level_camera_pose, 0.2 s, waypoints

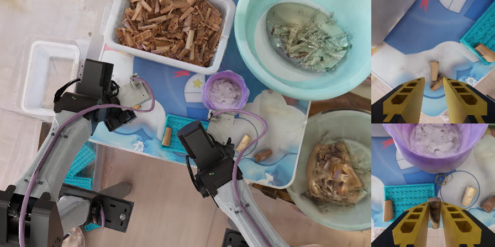R 69 901 44, 10 91 41, 97 0 -22, 20. L -154 905 125, 27 95 14, 50 -1 -87, 33. Camera 963, 0 100 9, 100 0 0
R517725261510591541597500478020 L462726281527595514550499413033

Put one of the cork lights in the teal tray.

R514727264510591541597499478009 L465730283527595515551499414034
